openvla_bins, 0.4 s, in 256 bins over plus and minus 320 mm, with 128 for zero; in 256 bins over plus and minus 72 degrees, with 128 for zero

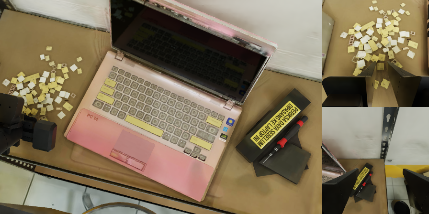R 354 34 630, 18 -50 85, 97 24 -6, 85. L -306 25 886, 14 -30 94, 97 22 -7, 20. Camera 877, 0 -28 -96

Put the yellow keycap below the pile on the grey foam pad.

128 128 128 128 128 128 252 128 129 130 128 128 128 58
